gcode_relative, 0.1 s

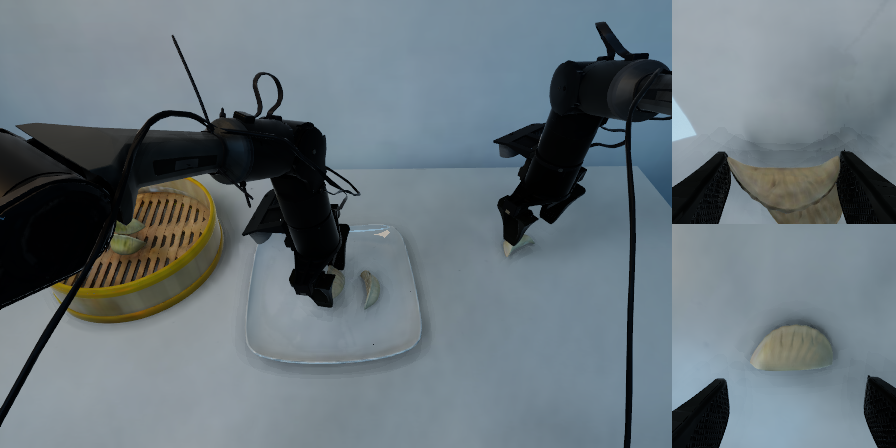R 431 -301 55, 0 0 -100, 51 -86 0, 74. L 348 2 37, -4 -17 -98, 96 -27 1, 58. Camera -27 -13 513, 72 0 -70, -1 -100 -2

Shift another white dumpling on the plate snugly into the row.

T1 G91 G1 X0.0 Y0.0 Z0.0 A0.0 B0.0 C0.0 S74.6
T2 G91 G1 X0.3 Y-1.3 Z-0.5 A-0.4 B0.3 C2.9 S53.1
